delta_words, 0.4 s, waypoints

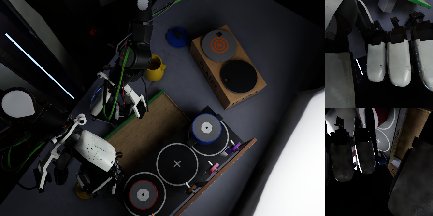R -175 639 -1, -19 96 -21, -97 -15 18, 90, tips 39 129 71, 43 10 79, 22 74 7, 36 73 -8, 46 74 -26. L -118 810 221, 17 95 27, -88 27 -40, 0, tips 46 -81 61, 45 -55 64, 24 -71 8, 36 -69 -6, 50 -67 -21. Camera 833, 0 96 28, 100 0 0

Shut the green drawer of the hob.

R right 0 open 5t500500500 L right 25 down 6 near 25 tipnear 2 ccw 1 tipright 2i500500500
